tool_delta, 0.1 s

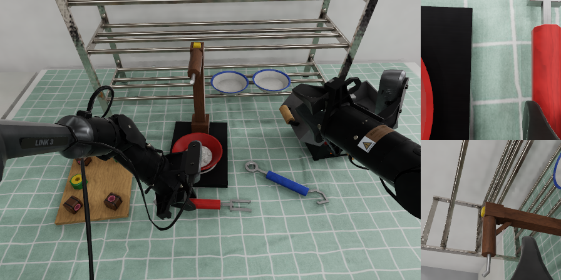R 154 276 355, -44 15 88, 32 95 0, 36. L -47 498 295, 50 87 -3, -6 0 -100, 19. Camera 528, 0 72 69, 100 1 0

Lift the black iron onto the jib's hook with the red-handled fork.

R486494509507497512501 L509499483501500501481
